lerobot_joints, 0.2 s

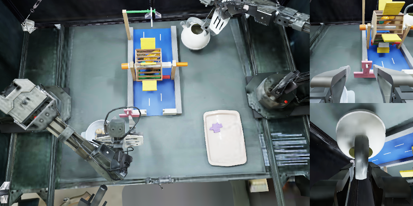R joints -49 -15 35 12 37 -23, 264 -198 171, 33 46 -83, -84 55 -3, 21. L joints -41 24 4 45 106 -136, -96 138 148, 90 -2 -44, -2 -100 -1, 45. Camera -316 27 970, 32 -1 -95, -6 -100 -1
{"right_j1.pos": -49.3, "right_j2.pos": -15.0, "right_j3.pos": 34.5, "right_j4.pos": 12.4, "right_j5.pos": 36.6, "right_j6.pos": -23.5, "right_grip.pos": 33, "left_j1.pos": -41.2, "left_j2.pos": 24.1, "left_j3.pos": 4.5, "left_j4.pos": 45.3, "left_j5.pos": 106.3, "left_j6.pos": -136.3, "left_grip.pos": 69}

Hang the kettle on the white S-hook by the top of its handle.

{"right_j1.pos": -50.8, "right_j2.pos": -11.5, "right_j3.pos": 30.6, "right_j4.pos": 22.5, "right_j5.pos": 39.7, "right_j6.pos": -40.4, "right_grip.pos": 0, "left_j1.pos": -41.2, "left_j2.pos": 24.1, "left_j3.pos": 4.5, "left_j4.pos": 45.3, "left_j5.pos": 106.3, "left_j6.pos": -136.3, "left_grip.pos": 71}
